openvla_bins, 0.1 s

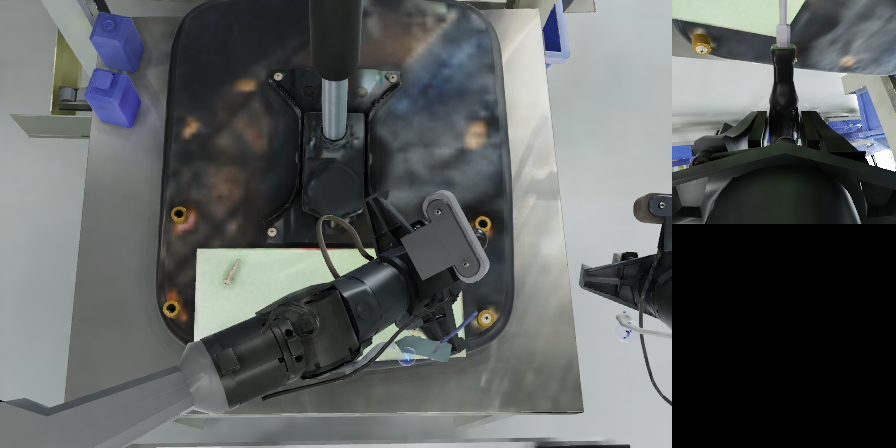R 322 45 816, 5 -20 98, -99 -10 4, 23. L 116 27 769, 60 -25 76, -46 -89 7, 25. Camera 919, 0 -30 -95

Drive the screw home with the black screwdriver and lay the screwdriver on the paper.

128 128 128 128 128 128 70 122 131 133 119 118 129 0
